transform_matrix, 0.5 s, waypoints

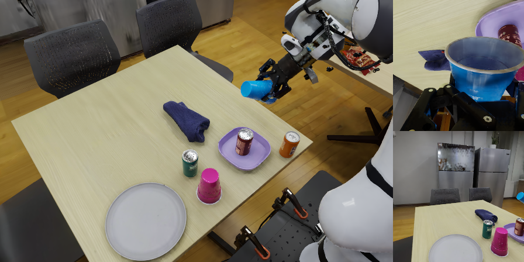R 505 -285 217, 36 51 -78, -90 40 -15, 73. Camera 79 390 907, 48 -42 -77, -66 -75 0
matrix: -0.236 -0.902 0.360 0.505 -0.762 0.402 0.508 -0.285 -0.603 -0.155 -0.782 0.217; gripper: 0.073

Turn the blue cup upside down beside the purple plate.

matrix: -0.144 -0.871 0.469 0.467 -0.297 0.490 0.819 -0.330 -0.944 -0.021 -0.329 0.124
